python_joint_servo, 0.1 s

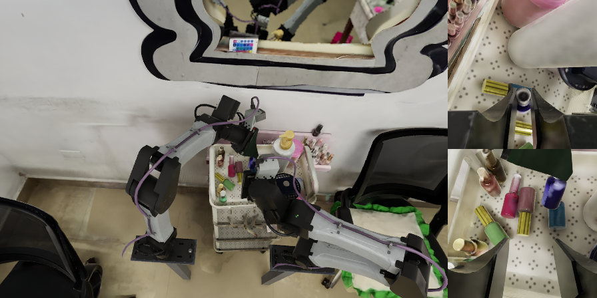R joints 63 49 31 -15 41 30, 206 -42 260, 87 27 -41, 24 -96 -12, 50. L joints -27 99 75 -28 43 7, 311 -55 259, 9 -82 -57, -78 -41 47, 14. Camera -158 41 1016, 53 1 -85, 6 -100 2
right.servo_j([1.104, 0.852, 0.537, -0.255, 0.715, 0.523])
right.gripper.move(0.050)
left.servo_j([-0.469, 1.724, 1.309, -0.484, 0.758, 0.114])
left.gripper.move(0.014)

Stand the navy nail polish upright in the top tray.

right.servo_j([1.101, 0.851, 0.535, -0.245, 0.714, 0.524])
left.servo_j([-0.465, 1.737, 1.295, -0.375, 0.894, 0.323])
left.gripper.move(0.000)
